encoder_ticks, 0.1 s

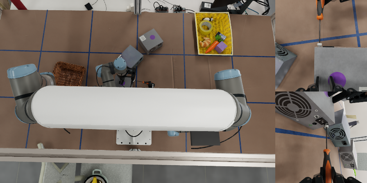R joints -3 -71 100 -62 30 -4, 318 -111 67, 83 15 -54, 55 -9 83, 23. L joints -24 -127 -103 -84 -106 26, 346 94 99, 0 0 -100, -99 16 0, 27. Camera -147 -9 1627, 25 -1 -97, 1 -100 1
2010,1240,3181,1346,2390,1997,23,1773,607,871,1090,841,2339,27

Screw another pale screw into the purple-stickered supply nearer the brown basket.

2019,1251,3190,1327,2421,1998,0,1775,608,872,1093,841,2339,27
